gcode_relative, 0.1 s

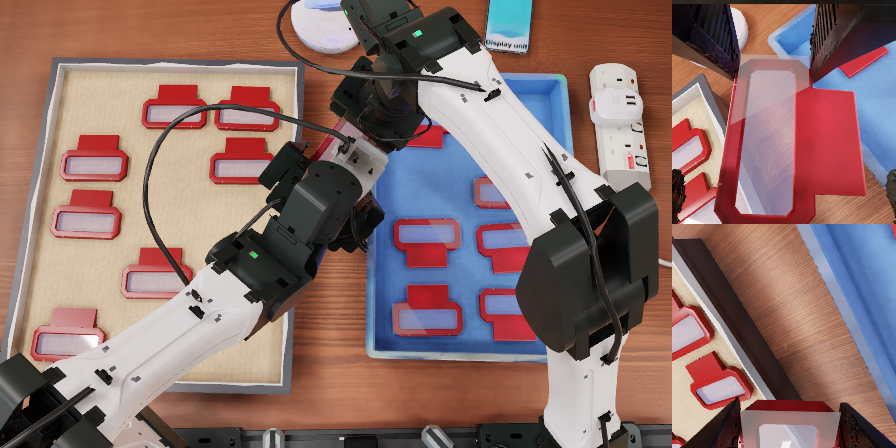R 402 -5 143, 15 28 -95, -53 -79 -32, 45. L 334 30 144, 75 -23 -62, -52 -78 -35, 91. Camera 35 22 888, 30 0 -95, -1 -100 -1

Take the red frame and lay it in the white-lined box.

T1 G91 G1 X0.0 Y0.0 Z0.0 A0.0 B0.0 C0.0 S31.4
T2 G91 G1 X2.4 Y-0.6 Z-2.6
